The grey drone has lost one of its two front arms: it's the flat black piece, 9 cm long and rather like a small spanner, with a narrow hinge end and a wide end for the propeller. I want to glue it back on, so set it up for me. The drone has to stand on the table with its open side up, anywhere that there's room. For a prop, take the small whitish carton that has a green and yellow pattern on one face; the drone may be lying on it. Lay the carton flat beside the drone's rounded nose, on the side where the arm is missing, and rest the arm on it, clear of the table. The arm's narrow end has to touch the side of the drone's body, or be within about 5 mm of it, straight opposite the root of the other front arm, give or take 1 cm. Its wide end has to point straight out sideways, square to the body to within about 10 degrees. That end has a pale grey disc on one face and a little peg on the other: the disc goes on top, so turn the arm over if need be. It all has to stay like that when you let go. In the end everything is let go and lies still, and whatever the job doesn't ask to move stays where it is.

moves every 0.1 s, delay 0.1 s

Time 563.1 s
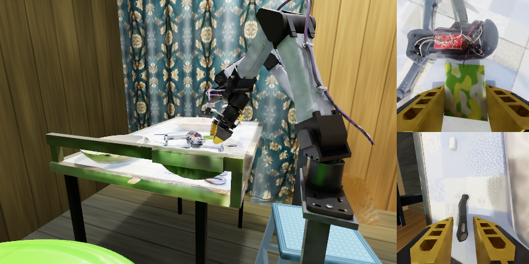C513 R550550515530587460413542525029 L512551436445583492488502599056

R507495507501500496500 L496500491497499503490
R506495507501500496500 L496499491498499503490
R506495507501500496500 L495500491497499503490
R506495508501500497500 L496499492497499503490
R506495508501500497500 L496500491497499503490
R506495508501500497500 L496499491498499503490
R506495508501500497500 L496499491497499503490
R506495508501500497500 L496500491497499503490
R506495507501500497500 L496500491497499503490
R505496507501499497500 L496499491497499503490
R504497505 L496500491497499503490
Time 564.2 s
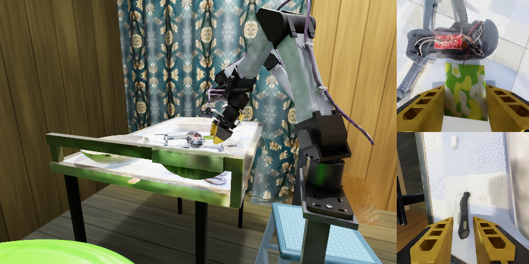C513 R550549516531586460413543526029 L512551436445583492488502599056

R503498503 L496499491497499503490
R503500503 L496499491498499503490
R503500503 L496500491497499503490
R503500503 L496500491497499503490
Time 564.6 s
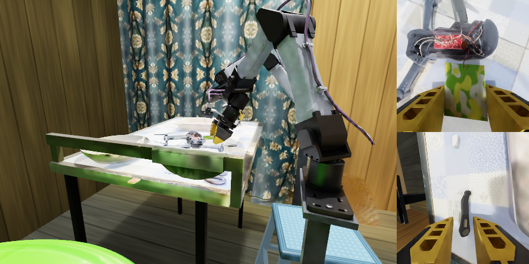C513 R551549516531586460413543525029 L512551436445583492488502599056

R503500503 L496500491497499503490
R502500503 L496500491497499503490
R503500503 L496499491498499503490
R503500503 L496500492498499503490
R503500503 L497500493
R503500502 L498500493
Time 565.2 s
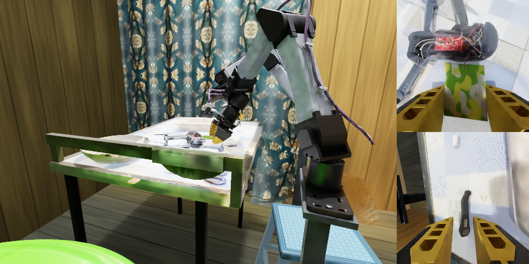C513 R551549516531586460413543525029 L511551436443582492487501599056

R503500503 L498500493
R502500502 L499500493
R502500502 L499500493
R501500502 L499500493
R501501502 L499500493498500500527
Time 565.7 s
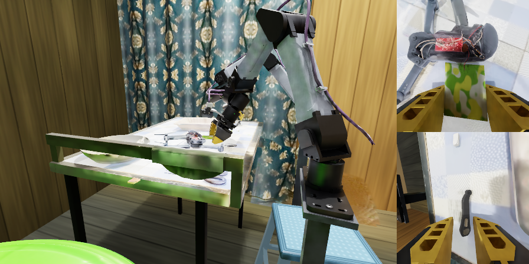C513 R551549516532586460413543525029 L511551436443581492487501599056

R501500502 L499500493498500500527
R502501502 L499499495498500500517
R502500502 L499497498
R502500502 L500497499
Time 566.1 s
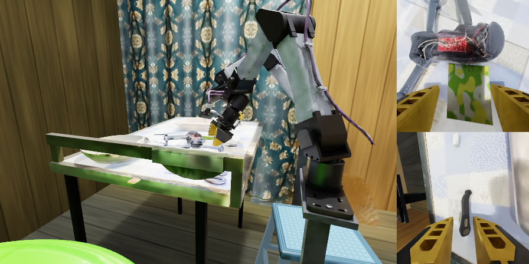C513 R551549516532586460413543525029 L511552435443581490487502599081

R502500502 L500497499
R501502504500501498500 L501490499
R501504506 L503482499
R502507506500501497500 L505468497
R504508503500501497500 L506454496499502499500
R503507501 L504451498
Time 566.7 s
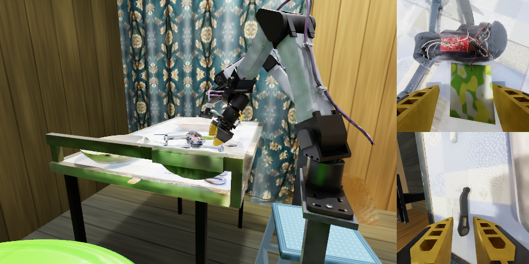C513 R551550518533585460415545526029 L511550433444582488487505599081

R503506500500500497500 L498447491500506496500
R503507499499500497500 L493450482498510492500
R503507499499500497500 L494459480497511491500
R502504499 L493461477498514489500
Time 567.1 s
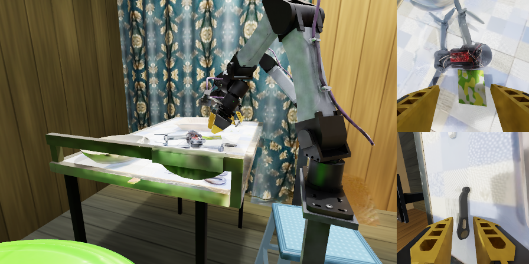C513 R552551517534585459415547526029 L509538431444583490491505599081

R502504499 L495463476498518488500
R502503499 L498466478499518488500
R502504499 L499466474499520489500
R502504499 L502469472499523489500
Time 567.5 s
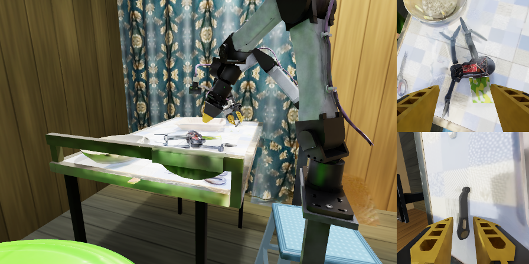C513 R552551517534584459415547525029 L503527423450587496504506600081

R502503500 L505473475500522490500
R502503500 L506471475501524491500
R502504499 L508469475502526492500
R502504499 L510474479502523494500
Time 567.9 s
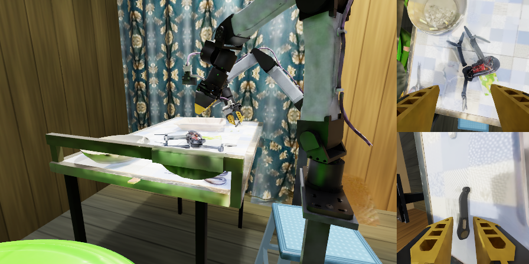C513 R552551517534584459415547525029 L500519414456590504522507597081

R502504500 L511472478503524496500
R502504499 L513474481504525497500
R502504499 L513476483504523497500
R502504500 L513476485505521499500
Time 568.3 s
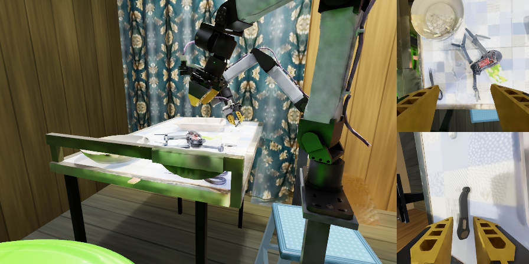C513 R552551517534584459415547525029 L499513406458590511536506593081

R502504500 L515479490505520499500
R502504499 L515482492505518500500
R502503499 L514484495505516500500
R502503499 L514486497505513500500
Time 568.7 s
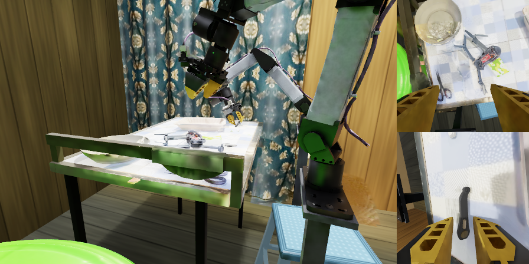C513 R552551517534584459415547525029 L500508400459589518550506586081

R502503499 L513487499505511499500
R502504499 L513487499505510499500
R502504500 L512486498505510500500
R502503500 L512485498506510501500
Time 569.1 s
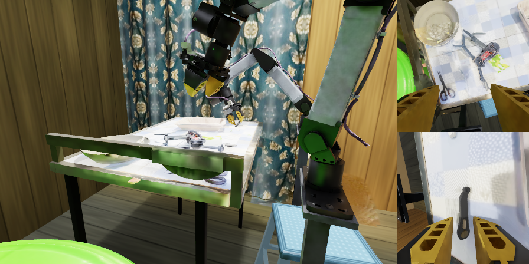C513 R552551517534584459415547525029 L500506398460589520555506583081

R502503499 L512485499506509501500
R502504500 L512488502506508500500
R502504500 L511491504505506499500
R502503500 L511492505505505499500
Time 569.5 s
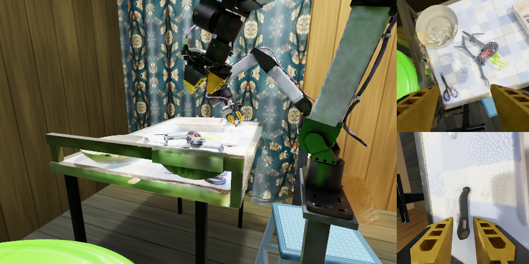C513 R552551517535584459415547525029 L501504397459589523559507581081

R502504500 L510492505505504499500
R502503500 L510492505506504499500
R502503500 L510492505506504499500
R502503500 L510492505506504499500
R502504500 L510491505506504499500
R502504500 L509491505506504499500
R502503500 L508492504505503499500
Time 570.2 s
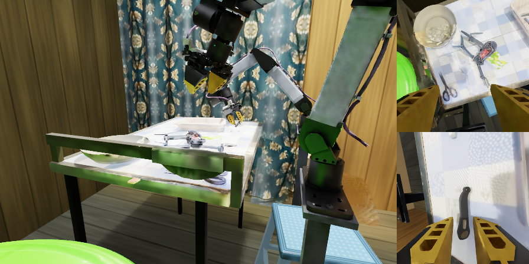C513 R552551517535584459416547525029 L502504398460588525560505580081

R502503500 L507494503504503499500
R502503500 L507494503503502499500
R502504500 L506494503503502499500
R502504500 L506494503504502499500
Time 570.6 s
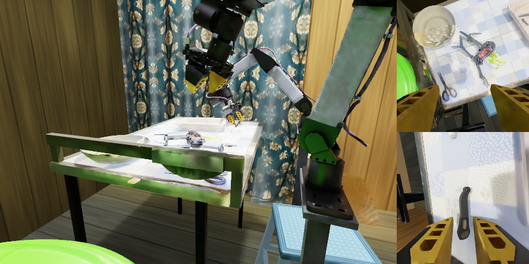C513 R552551517535584459416547525029 L502504398461589525560505580081

R502503500 L506494503504502500500
R501503500 L505493503504502500500
R502503500 L505494503504502500500
R501503500 L505493503504502500500
R501504500 L505493503504502500500
R501503500 L505494503504502500500
R501503500 L505493503504502500500
R501503500 L505493503504502500500
R501504500 L505493504504502500500
R501503500 L505493503504502500500
R501503500 L505493503504502500500
R502504500500500499490 L505493504504502500500
R502505500500500499490 L505493504504502500500
R502505500500500499495 L505493504504502500500
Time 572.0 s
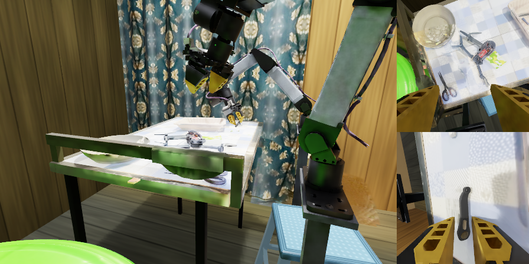C513 R552552517535584458416548525022 L502504397461589525560505580081

R502505500 L505493504504502500500
R502504500 L505493503504502500500
R502504500 L505494503503502500500
R502504500 L504496502
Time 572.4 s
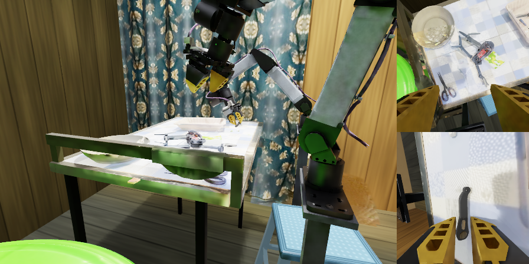C513 R552552517536584458416548525020 L503503398461588527561503579081

R502504500 L503497502
R501505500 L502498502
R502504500 L502498502
R502504500 L502498502
R502504500 L502498502
R502504500 L502498502
R502504500 L502498502
R502504500 L502498501
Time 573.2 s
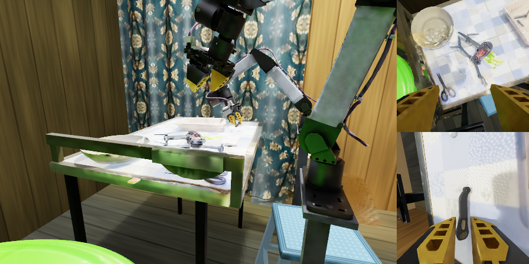C513 R552552517536584458416548525020 L503503398461588527561502579081

R502504500 L501498501
R502504500 L500498500
R502504500 L500498500
R502504500 L500498500
R502504500 L500498500
R501504500 L500498500
R502504500 L500498500
R502504500 L500498500
R501504500
R502504500
R502504500
R502504500500500499481
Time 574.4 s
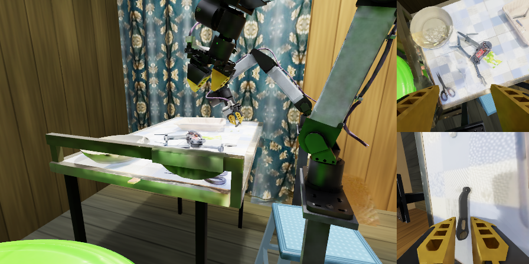C513 R552552517536584458416548525020 L503503398462588528562502579081

R502504500500500499481
R501504500500500499483
R501504500500500499483
R501504500500500499483
R502500500
R502496500
R502487499502500504490
R503478499503499508490
R503475499504499511490
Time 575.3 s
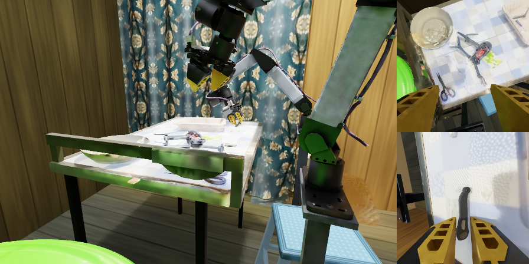C513 R554552516537583458417550525019 L503503398461588528562502579081

R497472502506499516490
R490475505506499516490
R489480505505500514490
R489486505504500511490
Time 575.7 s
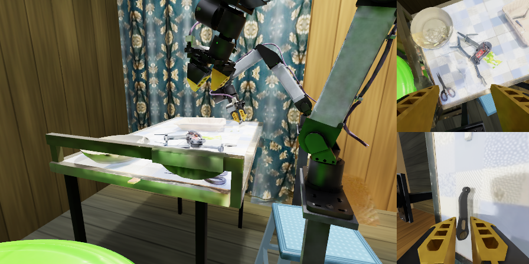C513 R555548516533586460414544525019 L503503398461588528562502579081

R490487504504500509490
R490486504504500509490
R490486504503500509490
R490486504503500509490
R490486504503500509490
R490485504503500509490
R490485503503500509490
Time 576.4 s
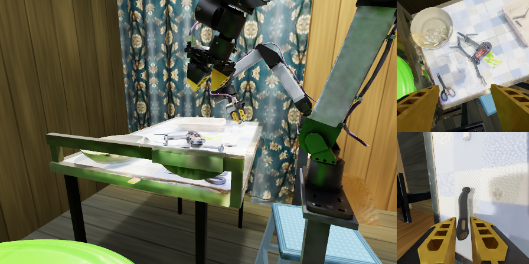C513 R555548516532586460414544525019 L503503398461588528562502579081

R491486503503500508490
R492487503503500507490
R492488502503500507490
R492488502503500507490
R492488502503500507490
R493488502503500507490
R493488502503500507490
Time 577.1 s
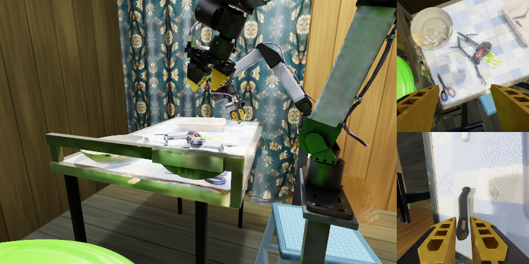C513 R555548516530587461413541526019 L503503398461588528562502579081

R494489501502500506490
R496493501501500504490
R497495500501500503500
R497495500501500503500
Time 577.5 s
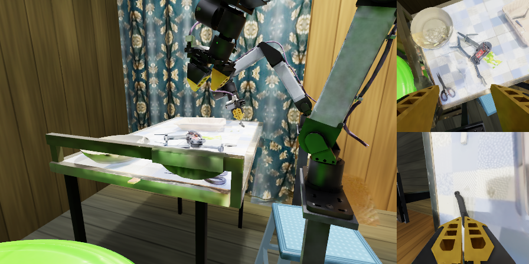C513 R554546517528588462412539526000 L503503398461588528562502579081

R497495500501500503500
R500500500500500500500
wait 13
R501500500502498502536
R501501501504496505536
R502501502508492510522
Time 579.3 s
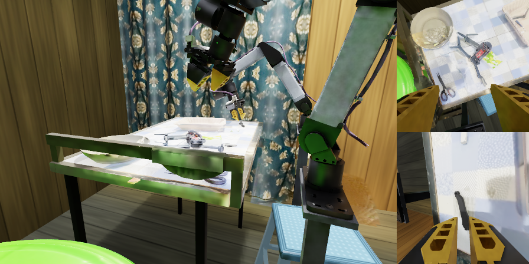C513 R555547517528588462412539526036 L503503398461588528562502579081

R499499504511489514500
R496498506513488517500
R492499506514486519500
R492502506514486519500
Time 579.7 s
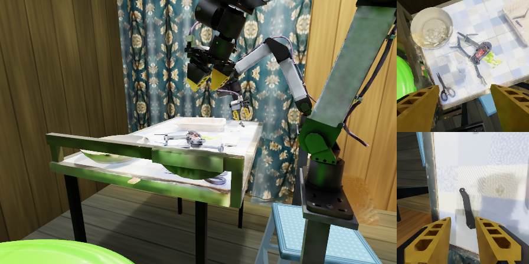C513 R558547517520594473406526520036 L503503398461588528562502579081

R491502507515485519500
R489502508515485520500
R488501508516485520500
R486500508514487518500
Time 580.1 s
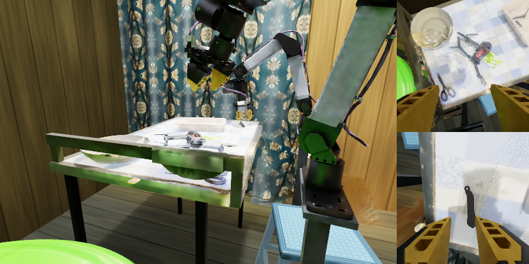C513 R560548518509599486401510510036 L503503398461588528562502579081

R485499508512489516500
R484499508509492512500
R486499506507495509500
R487498504505497507500
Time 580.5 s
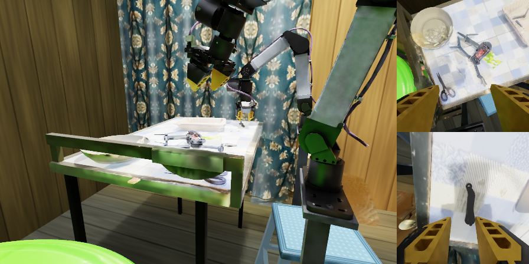C513 R559548519500600494400500502036 L503503398461588528562502579081

R489498502504498505500
R490497501503498505500
R490497501503498504500
R491497501503498504500
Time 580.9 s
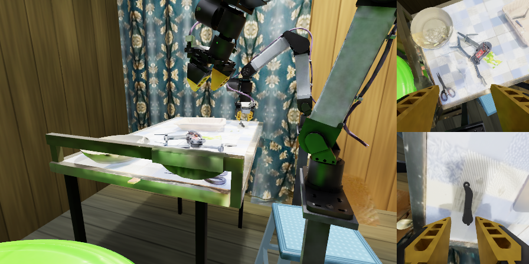C513 R558548519499600495400499501036 L503503398461588528562502579081

R491497501503498504500
R491497501503499504500
R491497501502499504500
R491497501502499504500
R491497501502499504500
R491497501502499504500
R491497501502499504500
R492497501502499504500
R494497501502499503500
R496497501
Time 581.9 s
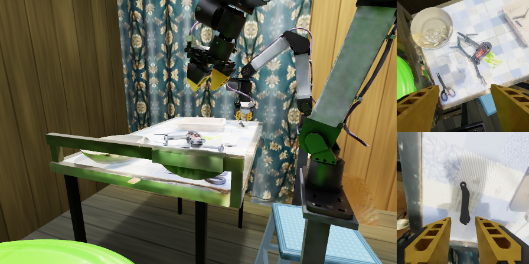C513 R556548519496600496400496501036 L503503398461588528562502579081

R498499501
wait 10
R500502500
R500504500499500499500
R500508499499500497500
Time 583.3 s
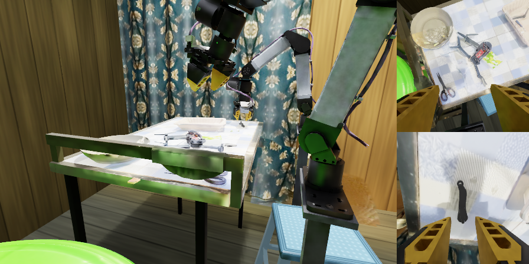C513 R556548520495600497400495500036 L503503398461588528562502579081

R500512499498500495500
R500513499498500495500
R500515499498500494500
R499515500498500495500
R499515500498500495500
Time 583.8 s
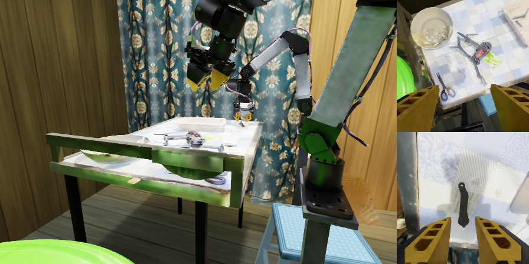C513 R556550519498600496400498499036 L503503398461588528562502579081

R498512501498500496500
R497511501498500496500
R496511501498500496500
R496510501498500497500
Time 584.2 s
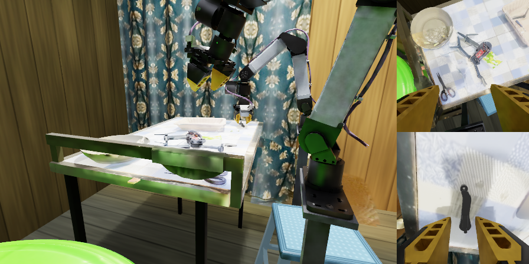C513 R557552519501600495400501499036 L503503398461588528562502579081

R497508501499500497500
R497506501
R497506501
R497506501
R497506501
R497506501
R497506501
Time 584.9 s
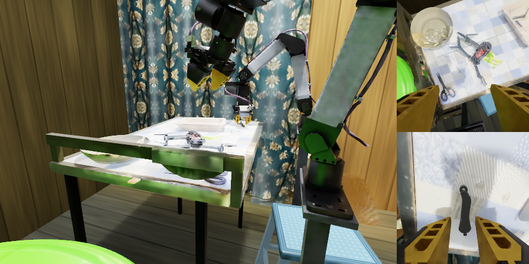C513 R556553519502600495400502499036 L503503398461588528562502579081

R498505501
R499502500
R500502500
R500502500
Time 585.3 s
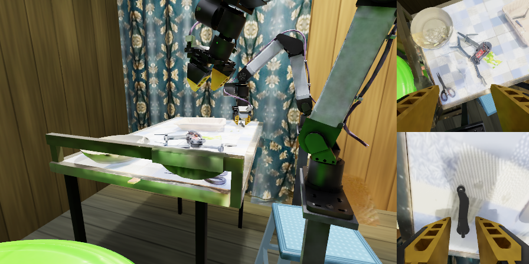C513 R556554519503600495400502499036 L503503398461588528562502579081

R500502500
R500502500
R500502500
R501502500
R502502500
R502502499
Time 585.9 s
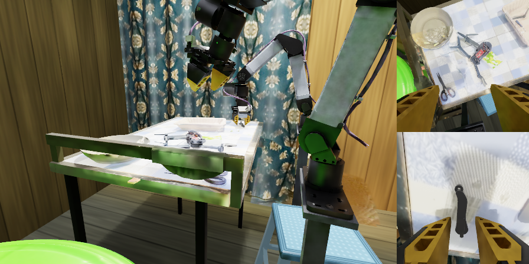C513 R555554519503600495400503499036 L503503398461588528562502579081

R502502500
R502502500
R502502499
R502502499
R502502500
R502502500
R502502499
R502502499
R502502499
R502502499499501499464 L500500500500500500460
R502502499499501499464 L500500500500500500460
R501502499499501499482 L500500500500500500472
R501502499499500499482 L500500500500500500491
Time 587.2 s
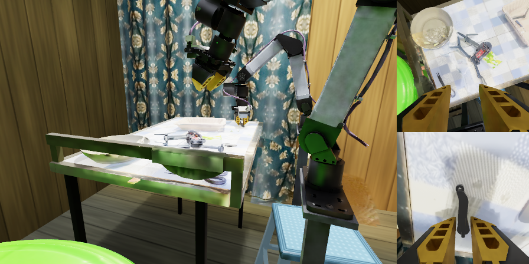C513 R555554519503600495400503499020 L503503398461588528562502579038

R501502499499500499482
R501502499
R502502499
R502502499
R502502499
R502502499
R502498499 L497502506503501500500
R502494499 L495503513505502501500
R500484499499502502490 L489507530513505502500
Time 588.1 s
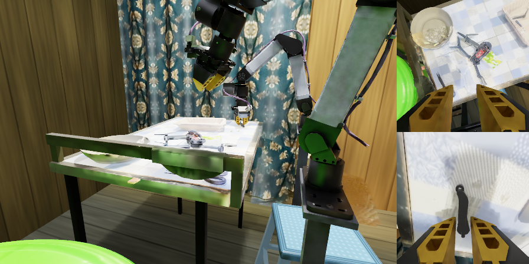C513 R555554520503600495400503499020 L503502399461588529562502578034

R498474498499504505490 L483511545519508503500
R494465494497509512490 L479516559525512503500
R490456492496514520490 L478518569530515503500
R485451488493519529490 L481513572533518505500
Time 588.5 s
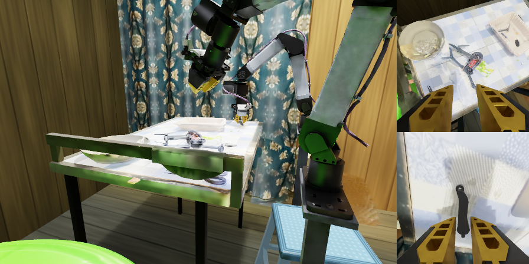C513 R553548519496600496400496504020 L498506411462579548568489572034

R483455485491522534490 L486507571535520507500
R478461481486522537490 L493498566536522509500
R471462481483522539490 L500494561536523509500
R461462477477520540490 L509491552535525510500
